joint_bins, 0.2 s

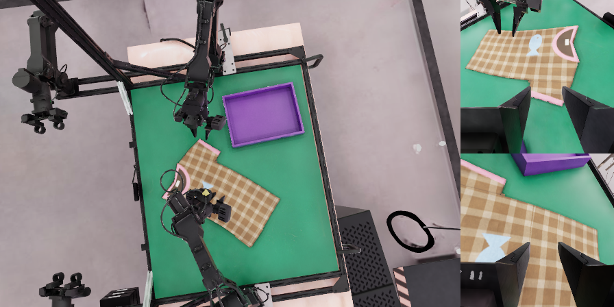R joints 25 111 76 -47 41 45, -58 -72 87, 55 37 -75, 81 -46 36, 36. L joints -18 65 33 -14 -5 12, -86 158 133, -13 -70 -70, -90 38 -21, 41. Camera 5 -56 1214, 0 12 -99, 99 -15 -1

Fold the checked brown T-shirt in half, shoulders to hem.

121 122 121 132 121 125 117 126 139 137 122 129 130 129
